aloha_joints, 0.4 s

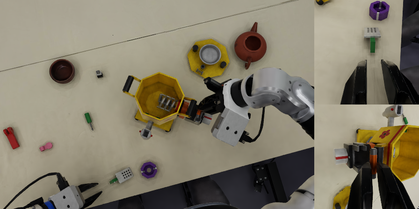R joints -59 -74 40 -11 13 -24 74, 253 -91 160, 4 55 -83, 47 73 50, 7. L joints -42 95 -106 2 -47 -55 -28, 141 180 36, 23 -81 -54, -96 -27 0, 17. Camera 139 34 833, 21 -5 -98, -22 -97 0
[-0.741, 1.656, -1.857, 0.030, -0.821, -0.953, -0.490, 0.21, -1.036, -1.284, 0.690, -0.190, 0.220, -0.419, 1.295, 0.09]

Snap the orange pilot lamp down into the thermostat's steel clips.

[-0.740, 1.656, -1.857, 0.030, -0.820, -0.955, -0.490, 0.20, -0.994, -1.315, 0.685, -0.233, 0.189, -0.401, 1.240, 0.00]
